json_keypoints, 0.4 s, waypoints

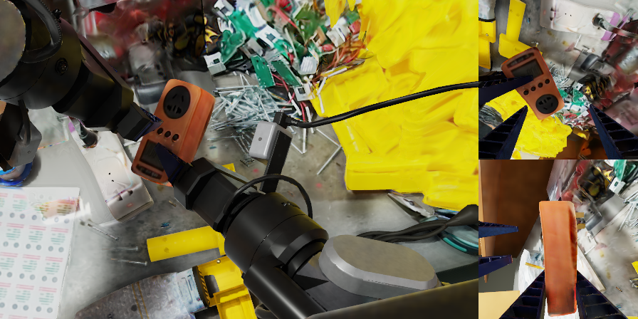R 395 71 149, 83 43 -37, -11 -52 -85, 34. L 448 100 212, 8 -34 -94, 88 47 -9, 88. Camera 144 41 843, 31 -7 -95, -22 -98 0
{"right": {"points": [295.9, 19.6, 193.1, 398.0, 84.9, 172.1, 392.1, 57.2, 126.3]}, "left": {"points": [438.3, 141.4, 323.9, 495.9, 125.8, 206.6, 400.9, 74.7, 216.8]}}

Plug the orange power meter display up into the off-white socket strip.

{"right": {"points": [303.2, 41.2, 173.5, 407.8, 97.5, 154.1, 406.1, 90.7, 135.4]}, "left": {"points": [461.9, 128.8, 319.3, 489.2, 124.2, 190.6, 416.1, 51.7, 223.0]}}
